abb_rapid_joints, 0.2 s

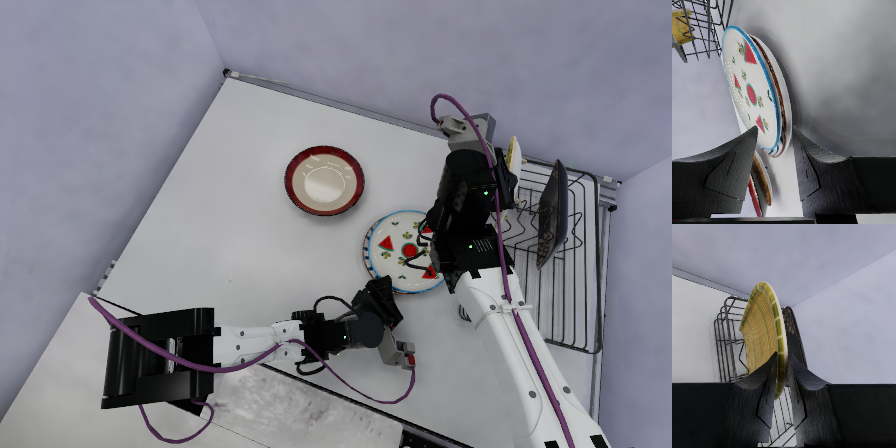R joints 26 107 87 0 50 -31, 508 -214 258, 88 -42 -22, -15 -68 72, 11. L joints -64 114 53 28 -20 65, 294 -83 37, 66 -56 -51, -52 15 -84, 39. Camera 159 -21 748, 32 12 -94, 33 -94 -1
T_ROB_R: MoveAbsJ [26.3,107.0,87.0,-0.3,49.9,-31.2], vmax, fine, tool0;
T_ROB_R: g_MoveTo 10.9;
T_ROB_L: MoveAbsJ [-64.0,114.3,53.2,28.3,-19.6,65.4], vmax, fine, tool0;
T_ROB_L: g_MoveTo 39.5;

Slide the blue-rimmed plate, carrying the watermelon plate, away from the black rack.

T_ROB_R: MoveAbsJ [23.1,105.4,84.6,-3.7,42.5,-27.1], vmax, fine, tool0;
T_ROB_R: g_MoveTo 0.0;
T_ROB_L: MoveAbsJ [-62.8,115.0,54.1,28.8,-17.9,65.6], vmax, fine, tool0;
T_ROB_L: g_MoveTo 40.3;
